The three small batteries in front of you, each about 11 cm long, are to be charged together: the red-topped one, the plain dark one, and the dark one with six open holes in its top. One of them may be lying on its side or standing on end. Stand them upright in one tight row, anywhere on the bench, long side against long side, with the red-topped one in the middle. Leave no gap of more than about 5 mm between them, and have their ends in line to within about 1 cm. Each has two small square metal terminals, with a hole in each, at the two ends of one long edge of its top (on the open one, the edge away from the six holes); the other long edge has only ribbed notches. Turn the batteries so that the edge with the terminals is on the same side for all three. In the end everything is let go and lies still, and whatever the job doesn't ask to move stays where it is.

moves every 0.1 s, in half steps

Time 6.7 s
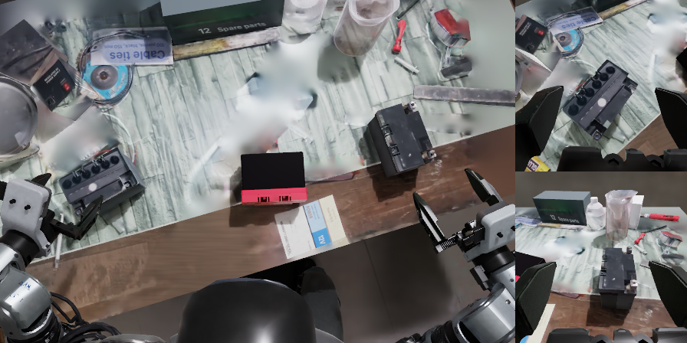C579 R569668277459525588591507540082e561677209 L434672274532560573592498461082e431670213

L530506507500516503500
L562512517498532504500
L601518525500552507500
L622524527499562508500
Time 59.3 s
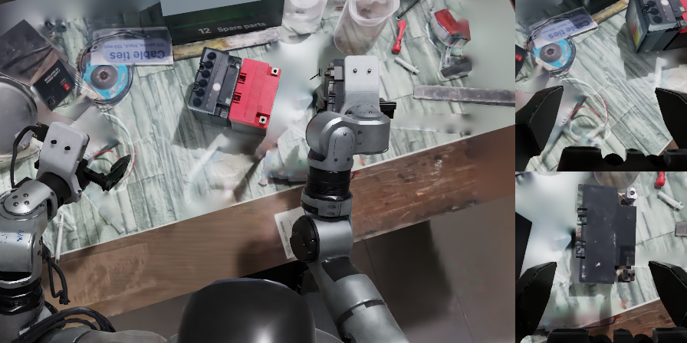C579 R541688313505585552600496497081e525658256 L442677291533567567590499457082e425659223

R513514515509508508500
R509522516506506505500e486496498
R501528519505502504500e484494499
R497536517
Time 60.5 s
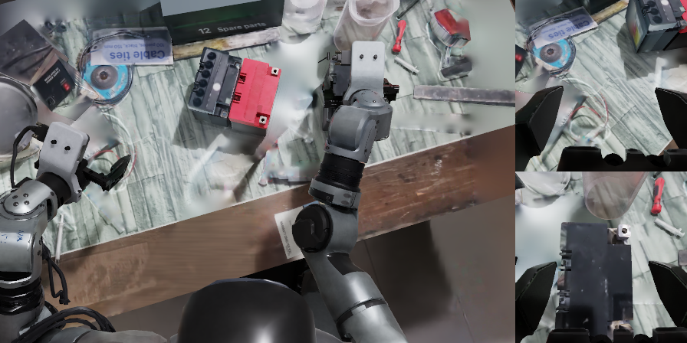C579 R544693325506578562600497495081e526655258 L442677291533567567590499457082e425659223

R492560476484502505500
R491564474482502506500
R491568472481502504500
R491572467479502505500
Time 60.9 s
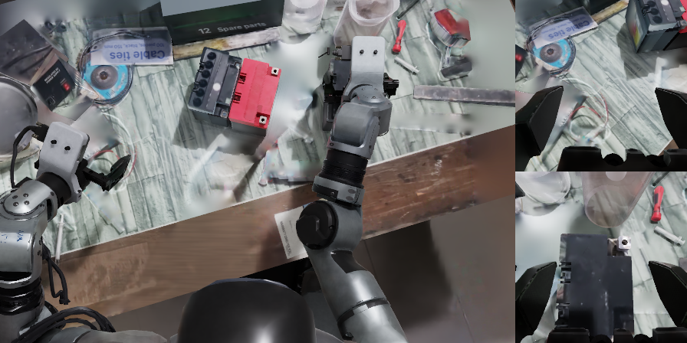C579 R544693328506577564600497495081e527654259 L442677291533567567590499457082e425659223

R492572462478502504460
R491570457476502505460
R500568453476504501460
R510574443471508501460e503522490
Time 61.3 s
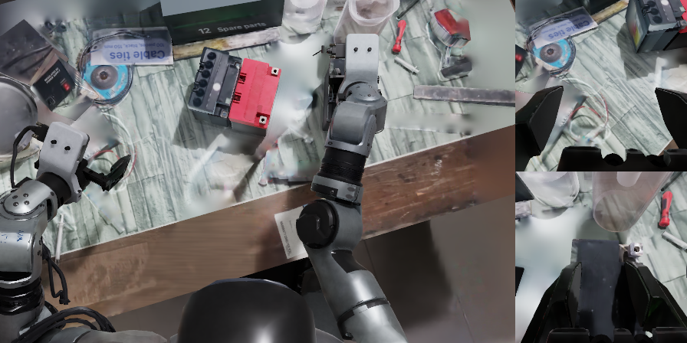C579 R542693329503576565600498497029e527653259 L442677291533567567590499457082e425659223

R508568450474508502463
R507566448472508503479
R496568451473506507500
R493568450474504509500
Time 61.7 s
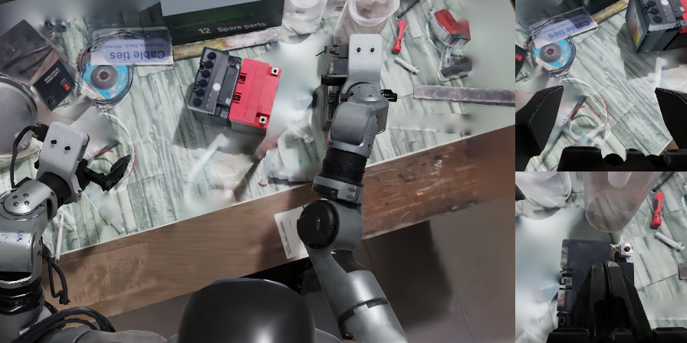C579 R544693329506576565600495495000e527654259 L442677291533567567590499457082e425659223

R493568450474504509500
R493566450474504509500
R493566450474504509500
R493566450474504509500
R493566450476504508500
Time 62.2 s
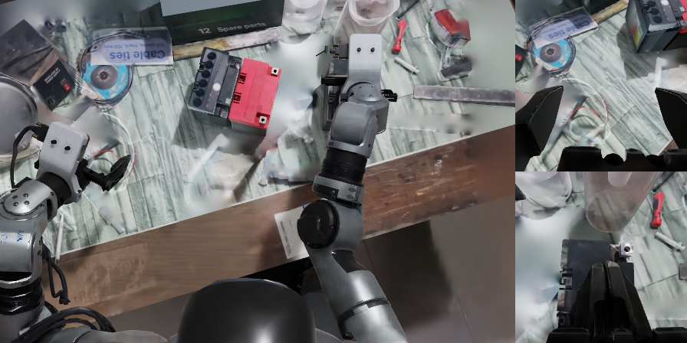C579 R544693329506576565600496496000e527654259 L442677291533567567590499457082e425659223

R493568450476504508500
R496566451475506506500
R493566450473504507500
R493568450473504507500
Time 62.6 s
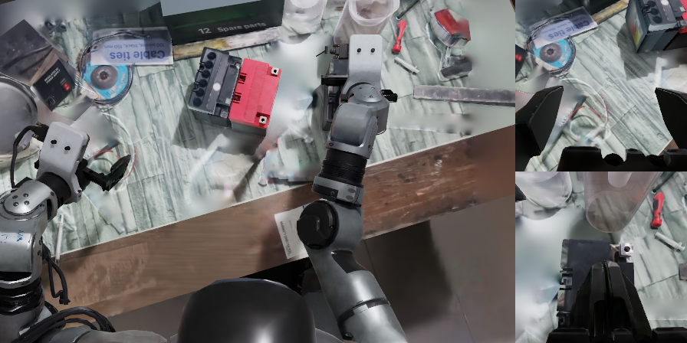C579 R544693329506575565600496496000e527654259 L442677291533567567590499457082e425659223

R493568450473504507500
R493568450473504507500
R492546449473504507500
R492526449474504509500
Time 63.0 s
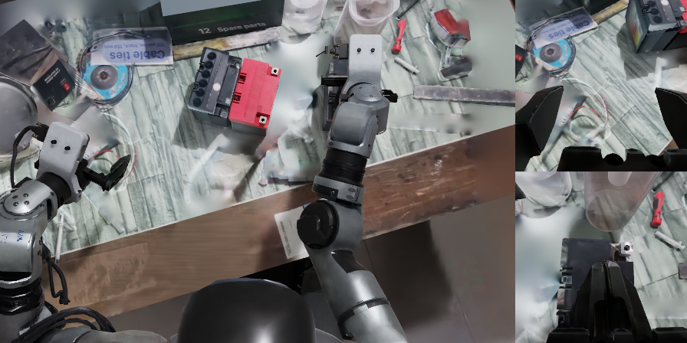C579 R544693328506577564600496495000e527654259 L442677291533567567590499457082e425659223

R494510448476506508540
R491494457480504507540
R493486463487502502540
R497478470493502500540
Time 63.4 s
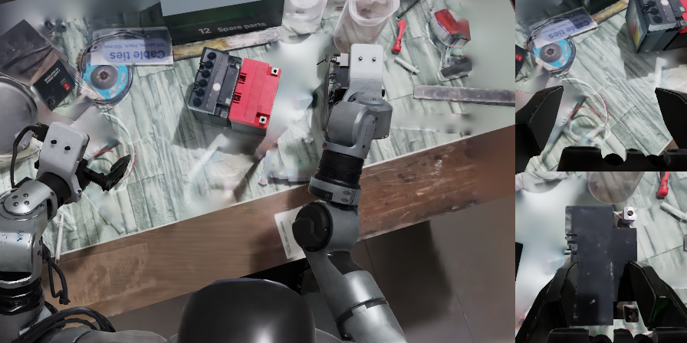C579 R543693320504584554600500493051e526654258 L442677291533567567590499457082e425659223

R499476478499500498538
R497482480500500500524
R496492481500500500508
R495492484
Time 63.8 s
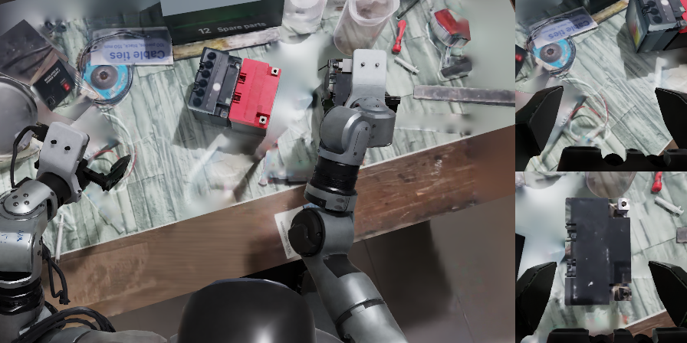C579 R543690317505584554600499493081e525656257 L442677291533567567590499457082e425659223

R495492486
R495492486
R495494489
R495496494e484500495
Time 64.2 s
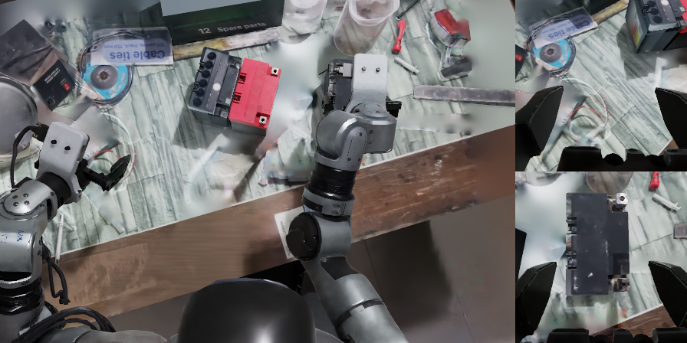C579 R543689315505584554600499492081e524657256 L442677291533567567590499457082e425659223

R495500496e485496496
R496502498
hold
hold
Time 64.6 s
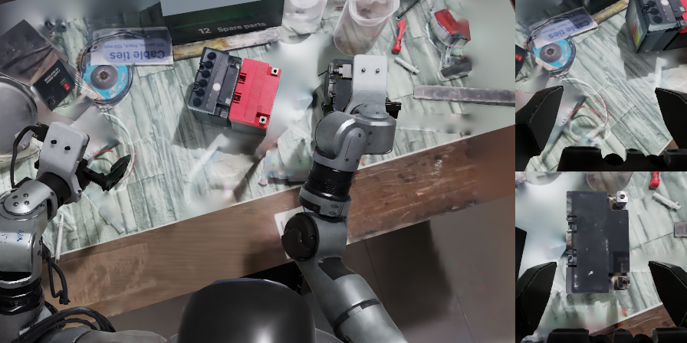C579 R543689315505584554600499493081e523657256 L442677291533567567590499457082e425659223

R496500501
R496500501
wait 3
R497504502
R495508506500504500500
R496514508
R496516508
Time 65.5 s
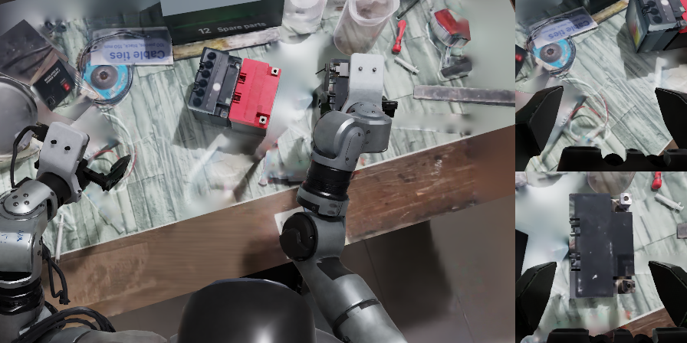C579 R542690316506584554600499491081e522656256 L442677291533567567590499457082e425659223

R499516506
R498514507
R500512507
R500512507
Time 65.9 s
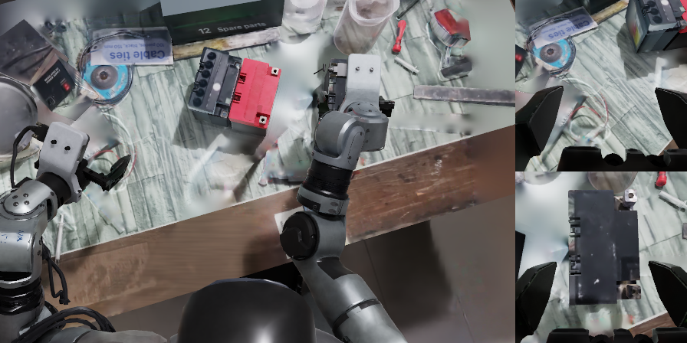C579 R542693316505584554600499491081e522656256 L442677291533567567590499457082e425659223

R502512506
R503512508
R503512508
R503512508
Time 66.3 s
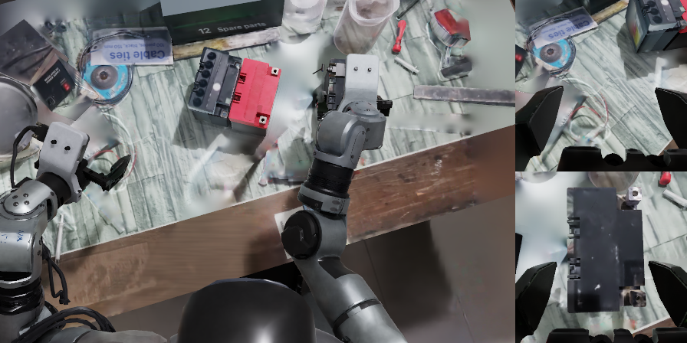C579 R541695317505584554600499491081e523656256 L442677291533567567590499457082e425659223

R504512509
R503512508
R503512508
R502512509
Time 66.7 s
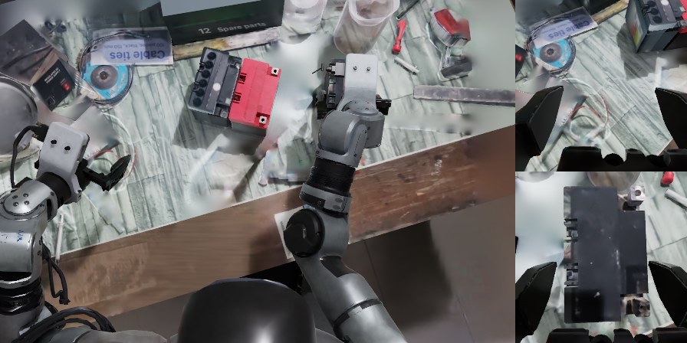C579 R542697319505584554600499491081e523656256 L442677291533567567590499457082e425659223

R503512508
R503512508
R503512508
R503512508
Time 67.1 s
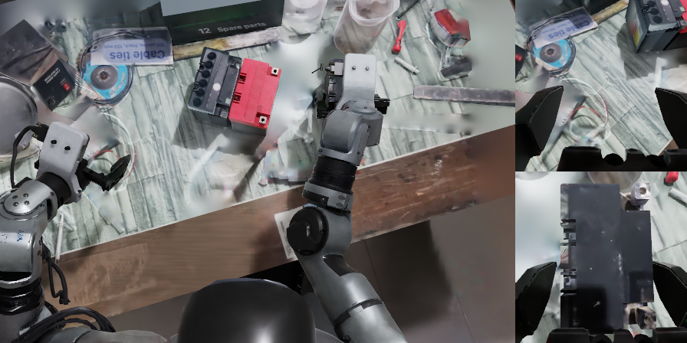C579 R542700320505584554600499491081e524656257 L442677291533567567590499457082e425659223

R502512509
R502512509
R502512509
R503512508
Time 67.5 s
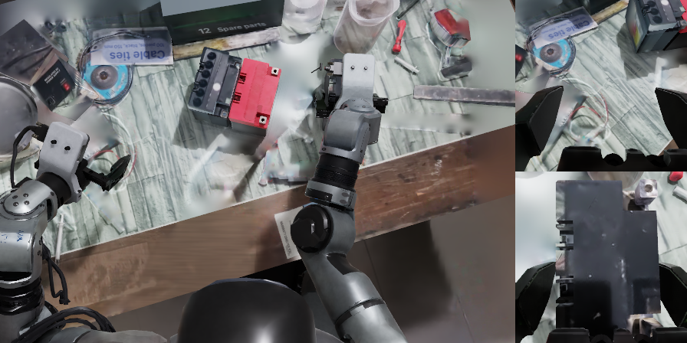C579 R542702321505584554600499491081e525655257 L442677291533567567590499457082e425659223

R502512509
R502508509
R501504504
hold
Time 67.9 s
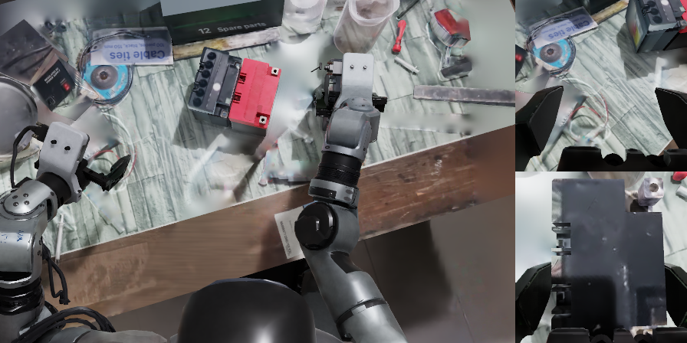C579 R542704322505584554600499492081e527655258 L442677291533567567590499457082e425659223

hold
hold
R501500502500500500460
R501500502500500500460
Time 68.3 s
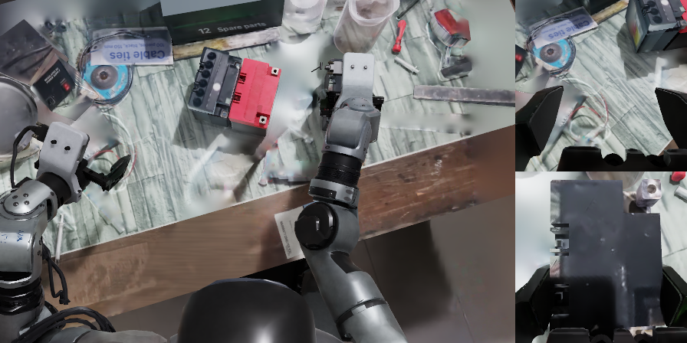C579 R542703322505584554600499491069e527655258 L442677291533567567590499457082e425659223

R501500502500500500460
R501500502500502500460
R503500500500502500460
hold
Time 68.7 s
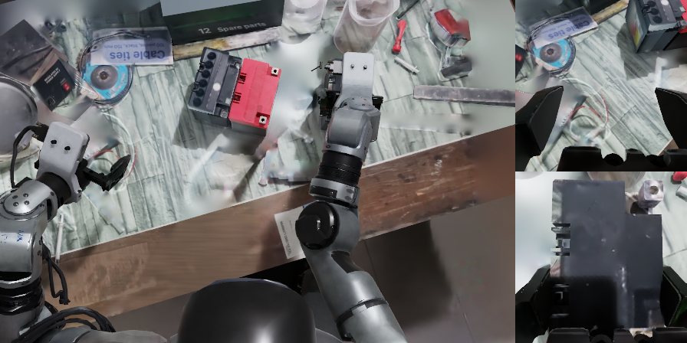C579 R542703322505584554600500491068e526655258 L442677291533567567590499457082e425659223

R489496495
R477492492502506499490
R465492489500508500490
R455494489501508502490
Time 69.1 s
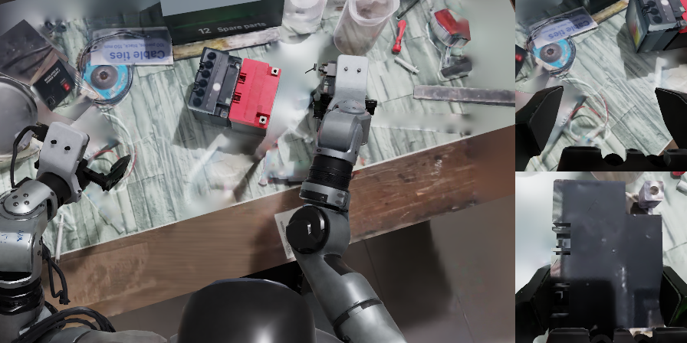C579 R539703320509584553599497487068e523655257 L442677291533567567590499457082e425659223

R450494490500508503490
R446494490501506504490
R443496490501506504490
R445494493502506503490
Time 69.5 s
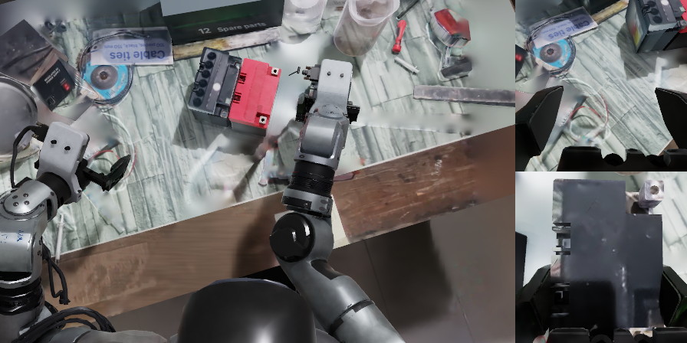C579 R533703318513584552598497481068e517655254 L442677291533567567590499457082e425659223

R460494497
R462494498504502505490
R463494497
R463494497502502503490
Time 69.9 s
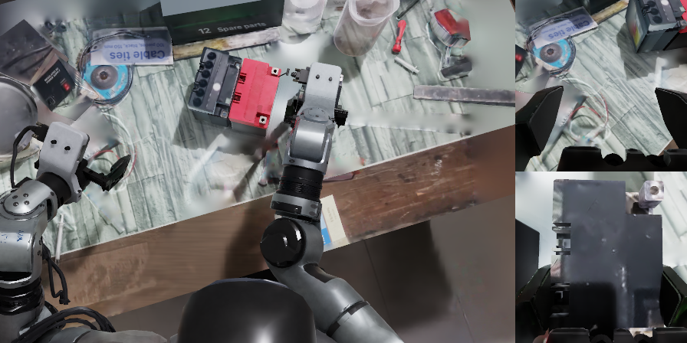C579 R529703316515584552597497477068e514654253 L442677291533567567590499457082e425659223

R467494499
R467494499
R467494499502498503490
R466494500
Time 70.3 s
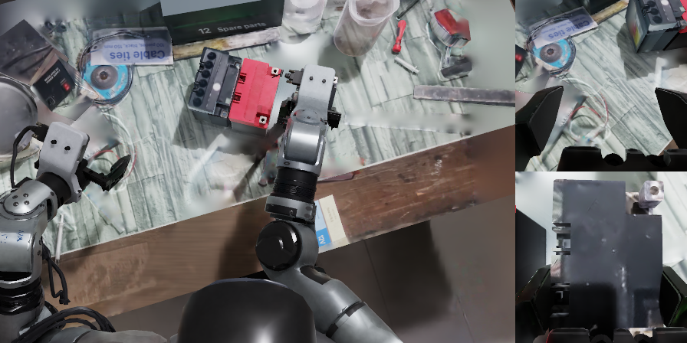C579 R526703316516584551597497475068e513653252 L442677291533567567590499457082e425659223

R466494500502500503490
R466494500
R471494501
R475494503502494503490
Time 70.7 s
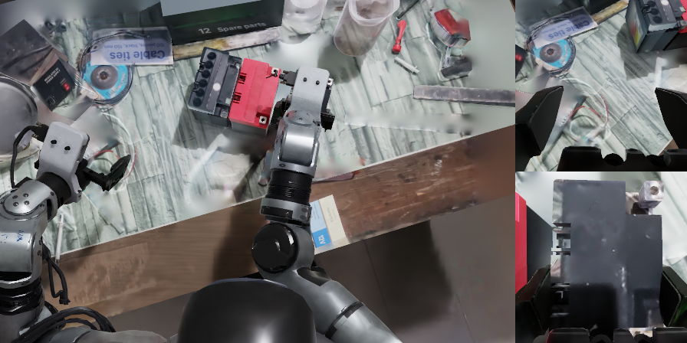C579 R524703315517584551596497473068e511653251 L442677291533567567590499457082e425659223

R478494504502494503490
R481494504502494503490
R481494504502494503490
R481494504502494503490
R482494503502496503490
R488494504
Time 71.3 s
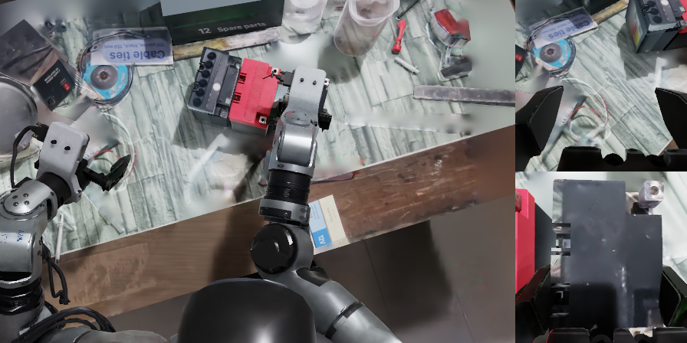C579 R523703315515584551597498475068e511653251 L442677291533567567590499457082e425659223

R494494505
R494494505
R500496503
R504500499501502502490
R504498499501502502514
R504498499502502499510
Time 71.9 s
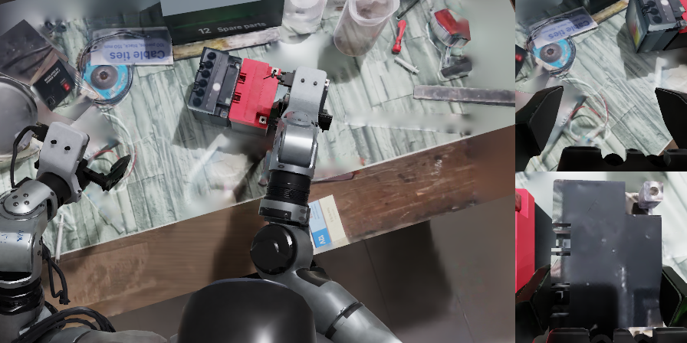C579 R523703315515584551596498474073e511653251 L442677291533567567590499457082e425659223

R506498501502500499508
hold
hold
R497504500
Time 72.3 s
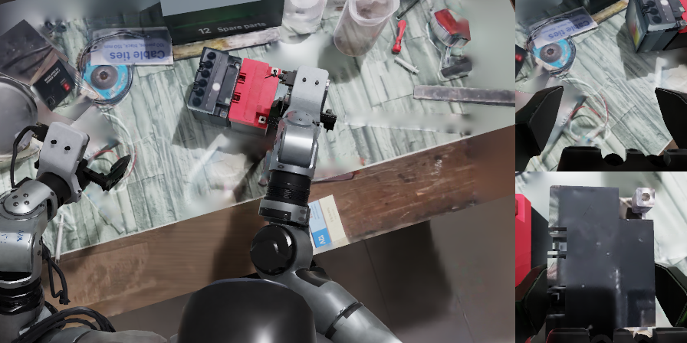C579 R524702315516584552596498474076e511653251 L442677291533567567590499457082e425659223

R497496500500498503506
R497488500500496503506
R494482499502496513500
R493478500506496525500
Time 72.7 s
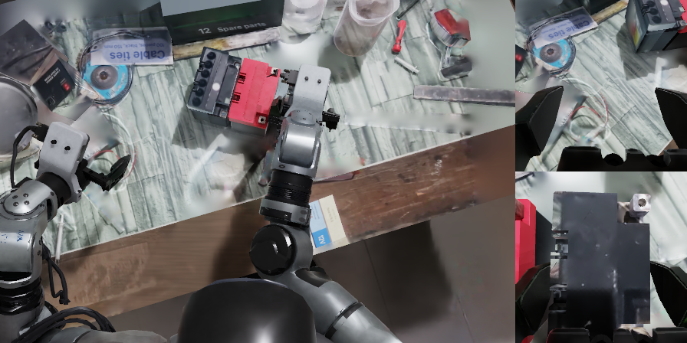C579 R523700316511584554597503476080e511653251 L442677291533567567590499457082e425659223

R496476501510498540500
R504478495509500546500
R510482493506502545500
R512484493506504542500
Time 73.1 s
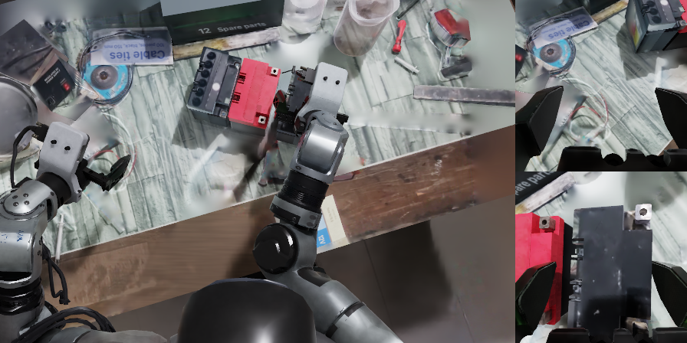C579 R522696316488580559593530479082e512654252 L442677291533567567590499457082e425659223

R509490496504504529500
R505494496503504520500
R492500499500502510500
R481502501499502506500
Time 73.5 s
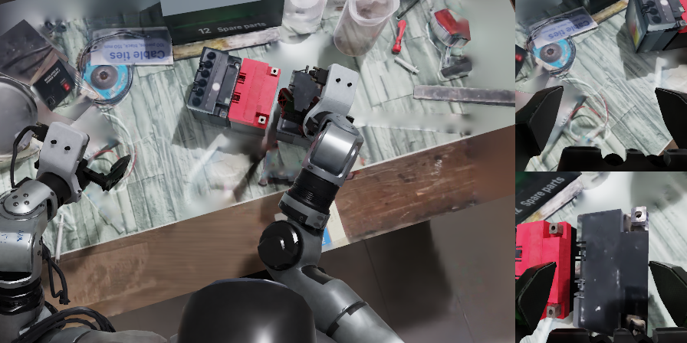C579 R522694316481577561589540478082e514654252 L442677291533567567590499457082e425659223

R471504504
R460504507
R456504505
R457506502
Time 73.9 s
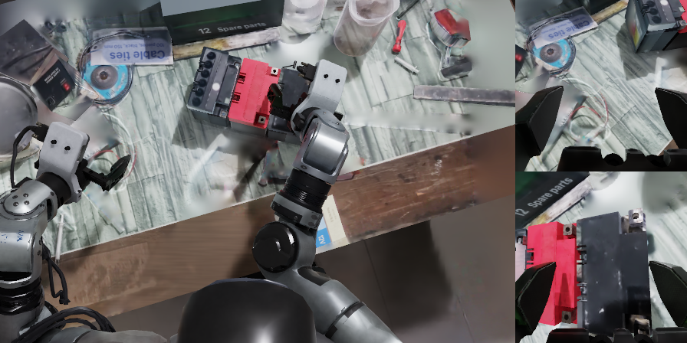C579 R518694318483577562589539477082e512652252 L442677291533567567590499457082e425659223

R458504501496498505500
R451502501499496508500
R453500500500494510500
R456500498501492512500
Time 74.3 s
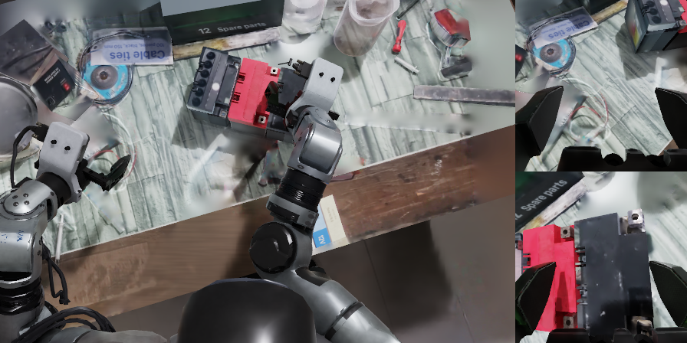C579 R517694318488578561589535473082e511651252 L442677291533567567590499457082e425659223

R456500498499490513500
R456500498501488514500
R456500498501488514500
R458498496501488514500
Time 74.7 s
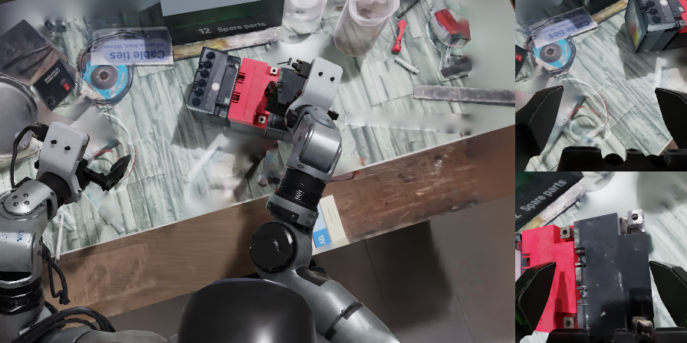C579 R517694318488578561590535472082e511651252 L442677291533567567590499457082e425659223

R458498496501490514500
R458498496501490514500
R480492493502490513500
R501486487501488512500
R509464488496490498500
R515448489493494483500
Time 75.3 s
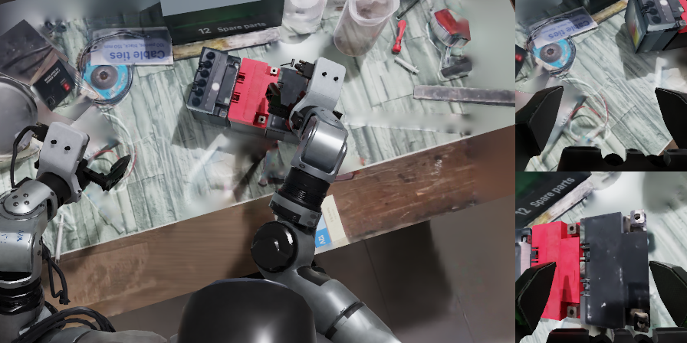C579 R517690317483578561590537478082e511650252 L442677291533567567590499457082e425659223

R507444485489498471500
R507454475484502465500
R488474457473504460500
R466486440466504458500
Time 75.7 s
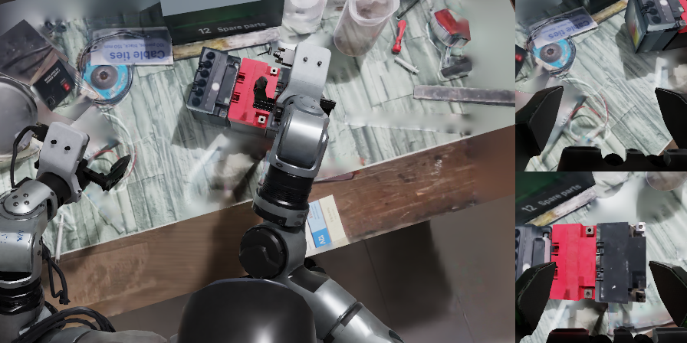C579 R513679314497583556596518479082e507643252 L442677291533567567590499457082e425659223

R462504441468504466500
R472518449471506474500
R495524466479506485500
R503518483487504492500
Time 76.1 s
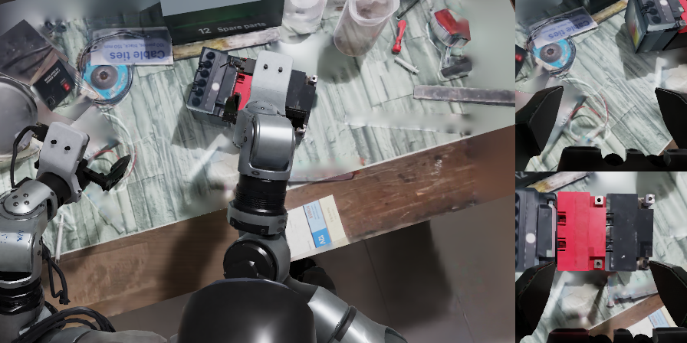C579 R506678308508588546598502478082e503637249 L442677291533567567590499457082e425659223

R513516491492504496500
R512512493495504496500
R515508497496506498500
R516508495496506498500
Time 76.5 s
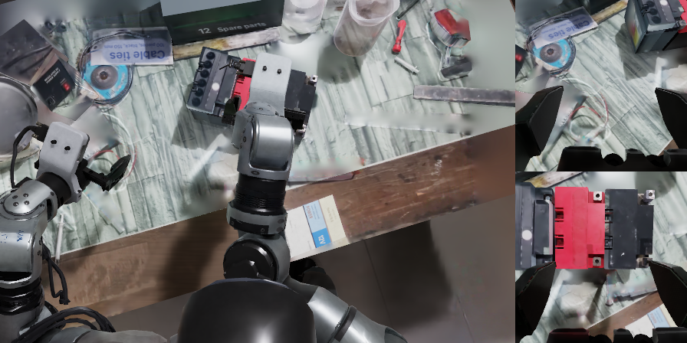C579 R506679307509589545597501477082e503637249 L442677291533567567590499457082e425659223

R512508496496504498500
R509504498
R506502498
hold
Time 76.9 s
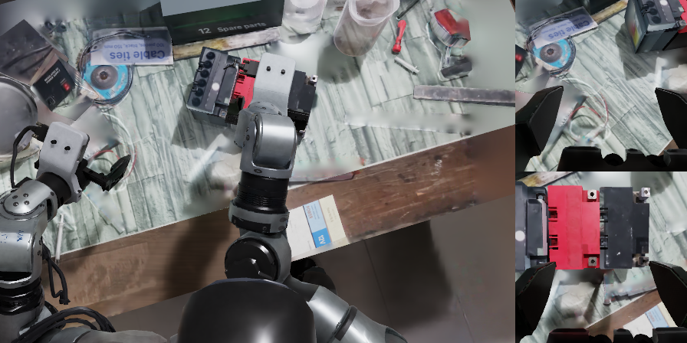C579 R508680307510589544597501476082e503637249 L442677291533567567590499457082e425659223

hold
hold
hold
hold
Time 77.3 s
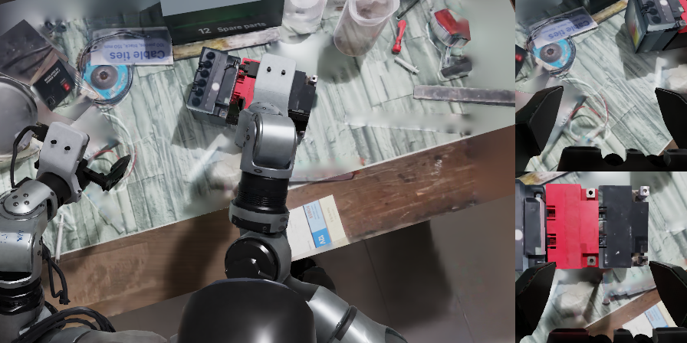C579 R508680307510590543597500476082e503637249 L442677291533567567590499457082e425659223

hold
hold
hold
hold
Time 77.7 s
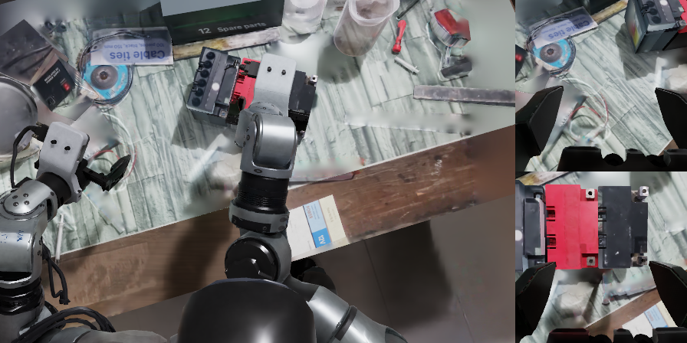C579 R508680307511589543597500476082e503637249 L442677291533567567590499457082e425659223

hold
hold
hold
hold
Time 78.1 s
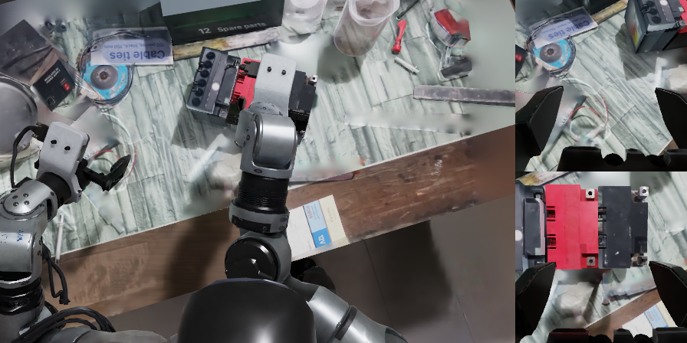C579 R508680307511589543597500476082e503637249 L442677291533567567590499457082e425659223

done
